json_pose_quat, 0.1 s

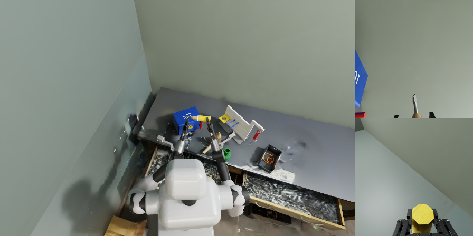R 489 -173 342, 71 26 66, 71 -26 -66, 35. L 482 -42 320, 93 -35 8, -8 3 100, 57. Camera -161 42 1340, 56 -2 -83, -6 -100 -2
{"right": {"position": [0.489, -0.173, 0.342], "rotation": [0.591, -0.388, 0.142, -0.693], "gripper": 0.035}, "left": {"position": [0.482, -0.042, 0.320], "rotation": [0.605, 0.558, 0.384, 0.417], "gripper": 0.057}}

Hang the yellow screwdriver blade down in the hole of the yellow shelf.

{"right": {"rotation": [0.592, -0.387, 0.142, -0.693], "gripper": 0.000}, "left": {"position": [0.483, -0.038, 0.318], "rotation": [0.602, 0.558, 0.386, 0.420], "gripper": 0.058}}
